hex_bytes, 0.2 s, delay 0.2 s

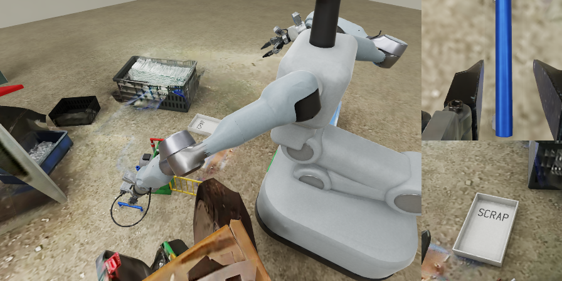R 281 548 1225, -81 58 6, 7 -1 100, 101. L -395 999 564, -49 87 12, 23 0 97, 32. Camera 1090, 0 71 70, 100 0 0

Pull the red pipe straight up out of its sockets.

80080080080080080000084E7FE77A800800800AF6
